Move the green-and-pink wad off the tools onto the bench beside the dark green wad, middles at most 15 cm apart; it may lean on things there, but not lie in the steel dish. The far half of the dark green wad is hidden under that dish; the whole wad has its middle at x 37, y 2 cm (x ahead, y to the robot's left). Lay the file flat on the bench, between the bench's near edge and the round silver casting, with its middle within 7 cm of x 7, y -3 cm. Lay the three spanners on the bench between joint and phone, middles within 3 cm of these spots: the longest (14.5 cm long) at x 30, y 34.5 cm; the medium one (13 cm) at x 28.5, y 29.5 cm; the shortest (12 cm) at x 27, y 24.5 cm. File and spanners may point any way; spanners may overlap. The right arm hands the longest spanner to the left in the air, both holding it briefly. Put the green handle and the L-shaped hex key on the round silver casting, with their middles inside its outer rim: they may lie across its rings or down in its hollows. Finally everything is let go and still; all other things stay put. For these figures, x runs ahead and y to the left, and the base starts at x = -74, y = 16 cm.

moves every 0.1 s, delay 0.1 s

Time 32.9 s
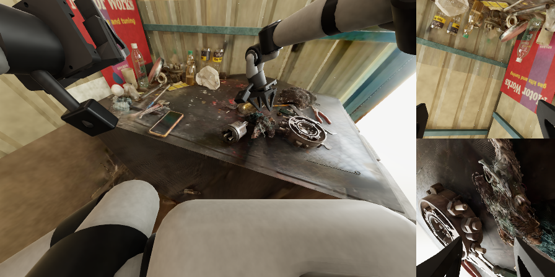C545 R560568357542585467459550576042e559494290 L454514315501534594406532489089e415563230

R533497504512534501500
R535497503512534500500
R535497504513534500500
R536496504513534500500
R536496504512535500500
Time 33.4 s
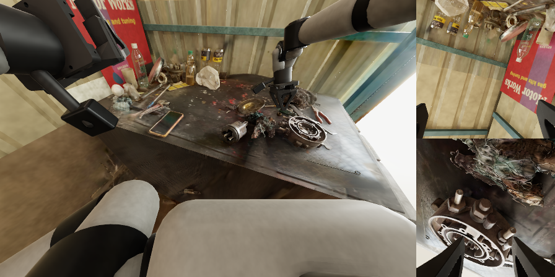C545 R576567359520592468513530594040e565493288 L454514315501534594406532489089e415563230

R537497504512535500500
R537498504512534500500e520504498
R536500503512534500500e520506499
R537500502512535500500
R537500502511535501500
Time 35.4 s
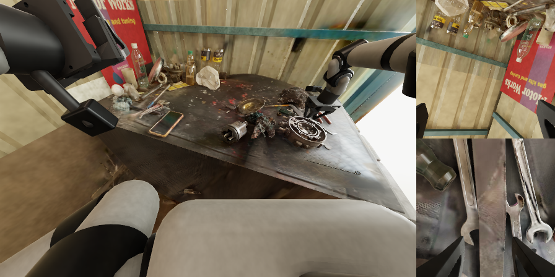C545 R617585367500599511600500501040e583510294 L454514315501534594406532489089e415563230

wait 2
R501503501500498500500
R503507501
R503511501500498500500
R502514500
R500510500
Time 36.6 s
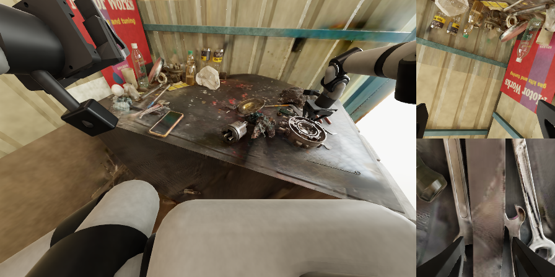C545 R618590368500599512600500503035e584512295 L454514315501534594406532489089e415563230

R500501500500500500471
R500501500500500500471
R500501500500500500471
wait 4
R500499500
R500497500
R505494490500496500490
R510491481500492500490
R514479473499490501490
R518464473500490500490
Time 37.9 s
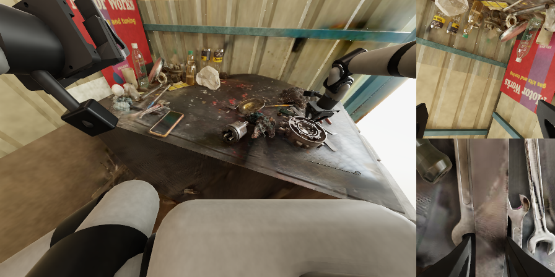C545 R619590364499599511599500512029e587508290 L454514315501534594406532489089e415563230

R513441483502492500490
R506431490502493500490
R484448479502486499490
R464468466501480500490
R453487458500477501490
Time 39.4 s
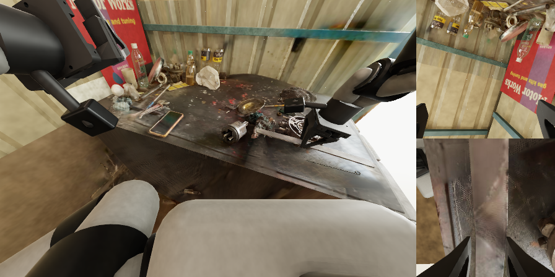C545 R571570312488599505539500592029e597488233 L454514315501534594406532489089e415563230

R498552493
R503539498
R500527497
R500513501e507508509
R501508500e508508505
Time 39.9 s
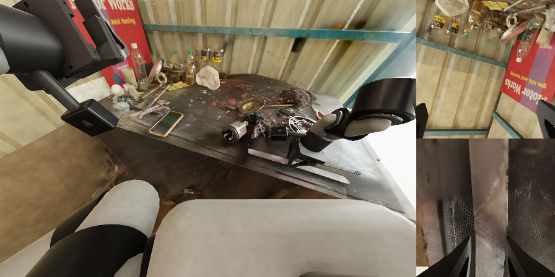C545 R569589310488599504536500593029e602492241 L454514315501534594406532489089e415563230

R503504498
R503503496
R503501497499501499514
R503500497499501499511
R503500498500501499510
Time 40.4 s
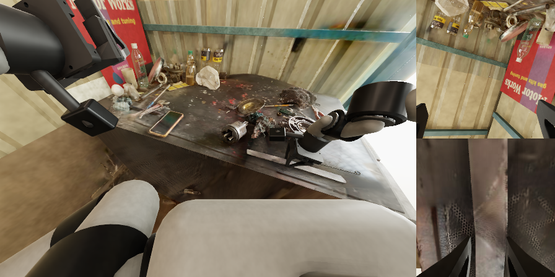C545 R569590310487599504536501593033e604493243 L454514315501534594406532489089e415563230

R503500497
R501500498
hold
hold
hold
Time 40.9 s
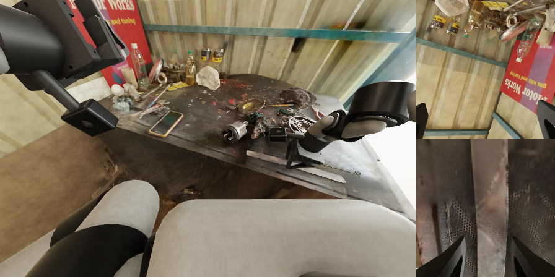C545 R570590310488599504537500593038e604493241 L454514315501534594406532489089e415563230

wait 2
R500493500
R500485500
R500468501
R500455502
R510451519502507501487
R521457532502514501487
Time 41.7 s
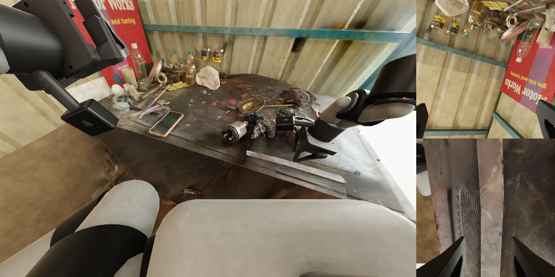C545 R570577310488599505538500593035e603492236 L454514315501534594406532489089e415563230

R533476544502522501493
R532493548501524502500
R535503550500525503500
R536505550501525503500
R534503552502524502500
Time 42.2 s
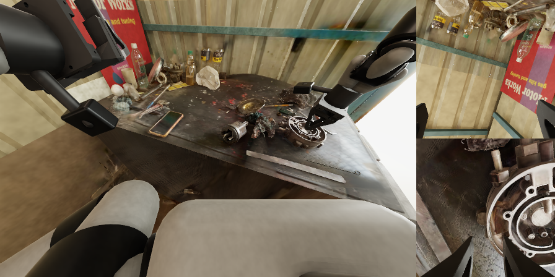C545 R587567333489598514571498570025e601491249 L454514315501534594406532489089e415563230

R534504551501524502500
R533505552501525503500
R533506552501525503500
R531509550501523503500
R529512549501523503500
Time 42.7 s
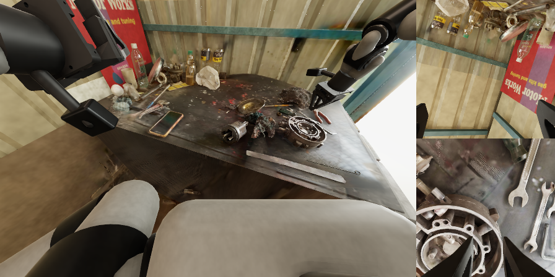C545 R606566360494597522595498532025e597496272 L454514315501534594406532489089e415563230

R516530537500515502500
R504546526499507501500
R497544515
R497531511
R498518509
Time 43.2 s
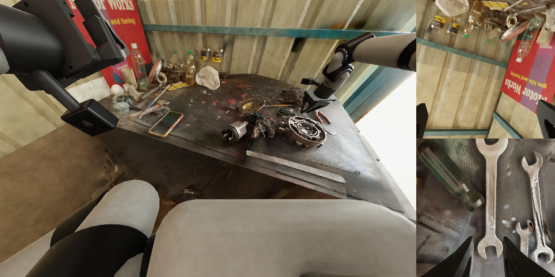C545 R612582374497598521599500514025e590508290 L454514315501534594406532489089e415563230

R500513508
R500510506
R498509505
R499505504
R500501504
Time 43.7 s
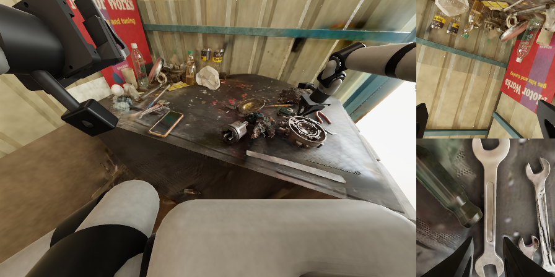C545 R612586375497597522599500513025e590511292 L454514315501534594406532489089e415563230

R500499504
R500499504
R500500504
R499500504
R499501502
hold
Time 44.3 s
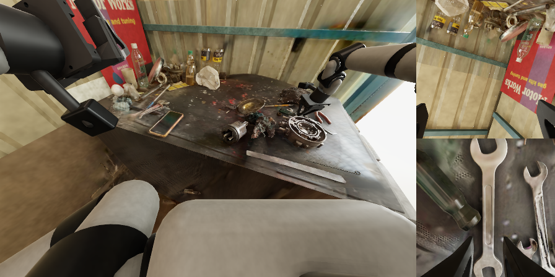C545 R612586376497597523599500513025e590511292 L454514315501534594406532489089e415563230

hold
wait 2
R500503497497500499494
R500506494495500499494
R498510494494500500500
R499513495495500500500
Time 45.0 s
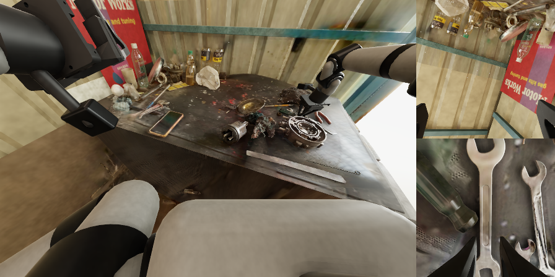C545 R613588376499598521599499513020e589512294 L454514315501534594406532489089e415563230

R499511496497501500500
R498508497
R499503498
R500501498
R500501498499500500480
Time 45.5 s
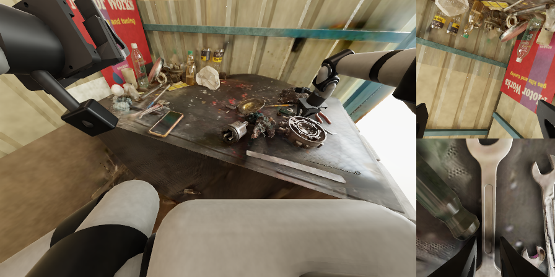C545 R612591376498598518599499513019e587514295 L454514315501534594406532489089e415563230

R500501498499500500480
R500501498499500500488
R500500498499500500488
R501500498499500500488
R501500498
R501500498
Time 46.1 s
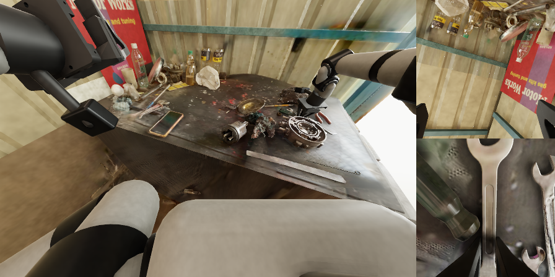C545 R612591376499598518599499513012e587514296 L454514315501534594406532489089e415563230

hold
hold
hold
R500496500 L503502502497500497460
R500492500 L506503504494501493460
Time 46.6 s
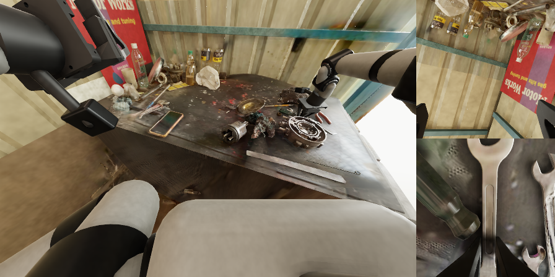C545 R612591375498598517599499513012e587514295 L454514315501535594406533489082e415562230

R501473500 L512505508487502486462
R500456501 L515508512482502481482
R490440502504497504490 L520510515479503478500
R477437500506494510490 L522511516477504476500
R459449494509489519490 L522510517475504475500
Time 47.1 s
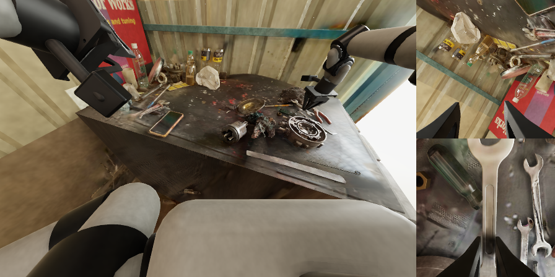C545 R609574374493598517599505515012e586507292 L462516320519554582420557482036e412554235

R449461489511486525490 L523510516475504475500
R444469487512484528490 L523510516476503475500
R444474485511485529490 L524510516476503475500
R443475485513484528490 L524508516477504474500
R441476486515483528490 L524508517477504474500
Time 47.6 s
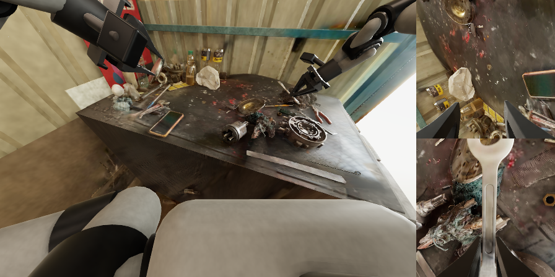C545 R581556368444579525580543542012e598499276 L474520328553567552449574457036e409545243

R442478486517483525490 L523508517476503474500
R442482485520483523490 L524508517476503474500
R443484484523483521490 L523508517477503475500
R445485485525484519490 L522509517476503475500
R447487485527485516490 L522508517476503474500
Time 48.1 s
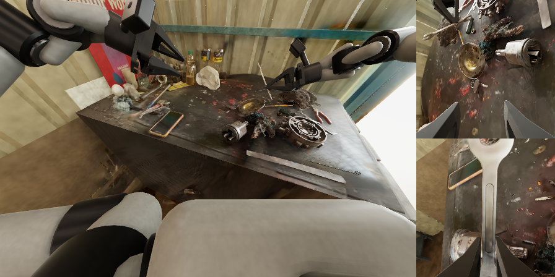C545 R551546361411539523541546579012e606501266 L485523336584549522480567429036e409540251

R447489485528485515490 L523508518476503474500
R448490485528485515490 L523508518476504475500
R448491486528486515490 L523508518477504475500e504485523
R448492485526486513490 L521508517479503477500e504484522
R451492485523487512490 L521504512481503480500
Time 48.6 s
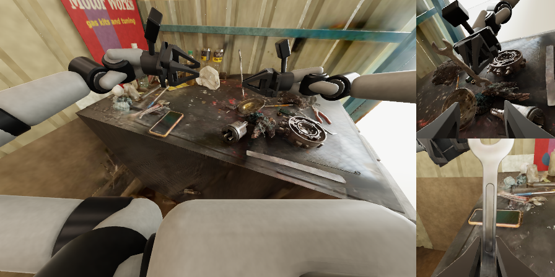C545 R526541354401506509510506599012e608509271 L495528346600509504501533406036e410536261

R465491491517491510490 L518495507489503485500
R476493494512494508490 L510504507491501490500
R489495498507498504490 L503508506494500495500
R497496502503500502490 L501503503e501494503
R501496503 Le500493501
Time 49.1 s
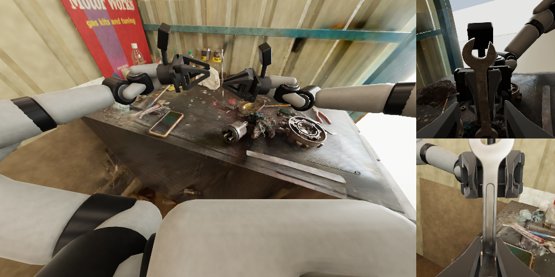C545 R512539349400494495496485599012e605516280 L501528349600490500502517401036e412533267

R501496502 L501497500
R500496501 L502495499
R500496501 L501497499
R501497501
R501498501
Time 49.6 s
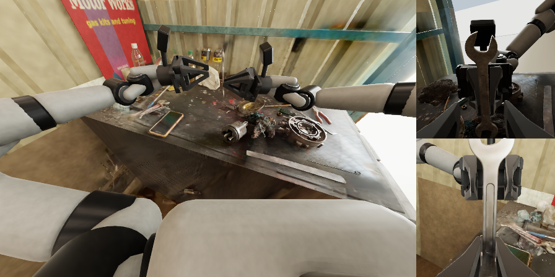C545 R512538350400494495496484599012e605516280 L501529349599490500502516401036e412531268

hold
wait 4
L507499500
L514498500
L524499498
L530497497
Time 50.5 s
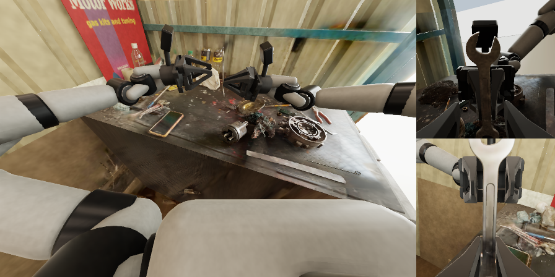C545 R512538350400493495497483599012e605516280 L504528350599489502503516401036e413530269

L524498497e508483511
L514500498e506486507
L505501501
L502501501
L500502501499500500464
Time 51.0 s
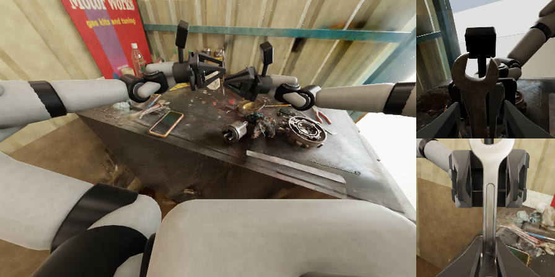C545 R512538350400493495497483599012e605516280 L513526348599489500502517402036e416525273

L500502501499499500464
L500502501500499500479
L500503499500500501489
L500502500500500500489
L500502500500500500489
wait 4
R499500500500500500514
R499500500500500500514
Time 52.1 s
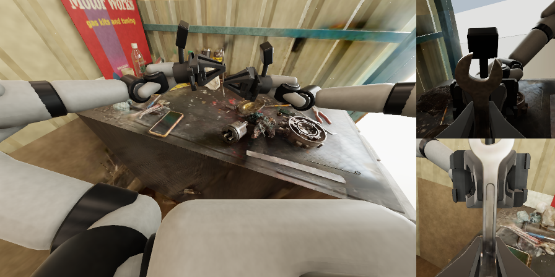C545 R512538350400493495497483599013e605516280 L513526349599489501503517401011e416525273

R500500500500500500512
R500502498
R499501498
R499501498
R500501498
R508502499 L492501500
R517502500 L483502500
R532505502493504497500 L477510501506506507490
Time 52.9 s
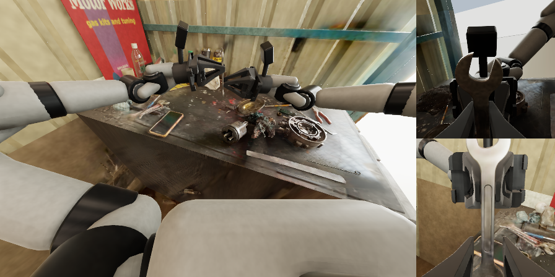C545 R513538350400493495497483599024e605515279 L511527349599489501503517402011e416525273

R544507506487508494500 L477517502512512514490
R543511506478511489500 L480521506516515518490
R535508505474512487500 L486523504519518521490
R530506504473513487500 L487526504519519522490
R531506505474514487500 L486527505518518522490
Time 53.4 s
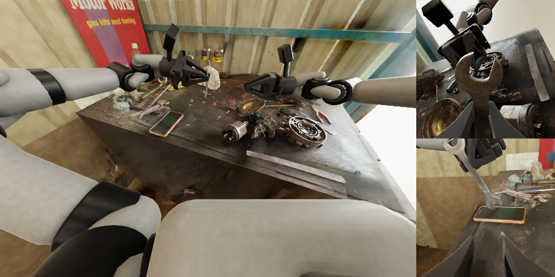C545 R533543354401510511513517598024e609508268 L501535350596519479473540412011e419522278

R534509506474515486500 L486528505518518522490e523486524
R536510507474515485500 L486528505519519522490e524486523
R543512509476517482500 L485527505519519522490
R544512509479517480500 L486522505520519521490
R545512508483517478500 L486524506519518522490
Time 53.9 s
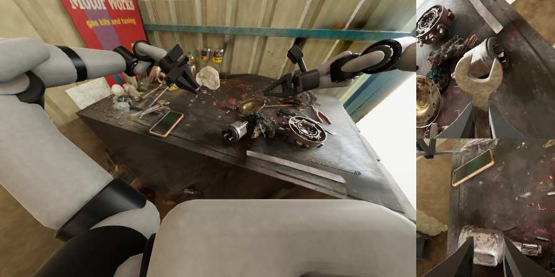C545 R552550356415547525548549573024e607500262 L492548353571562466432547444011e430517289

R548513509486517476500 L486525506519518522490e524485514
R554516510491516472500 L484525506519518522490
R556517510495515470500 L484520507520518522490
R558517509497513471500 L487519509521518520490
R561518508497512472500 L487522509520518520490e504499501
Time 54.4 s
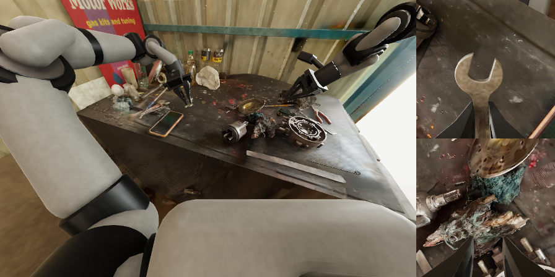C545 R579558361455583534585527545024e602496265 L482562356529593477405526485011e438514295

R564514509498510478500 L487533508518516518490e496512499
R563510510498508483500 L487543506516515517490
R564506510499505491500 L495551501508508508490
R562506509498502497500 L496555500
R554514514 L498540499e497516501
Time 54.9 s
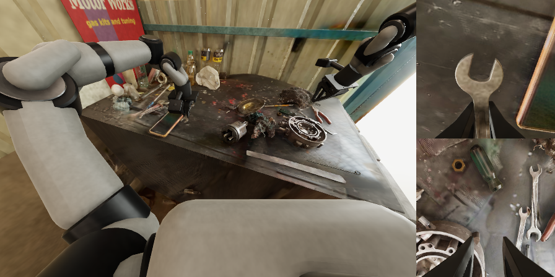C545 R613562367488593536595500532024e600498271 L477580359499600501401499514011e436522295

R544524518 L502522499e501500501
R517542519 L503503503
R499551518 L503499504
R490544515 L502500503
R492533512 L503499502e504487501
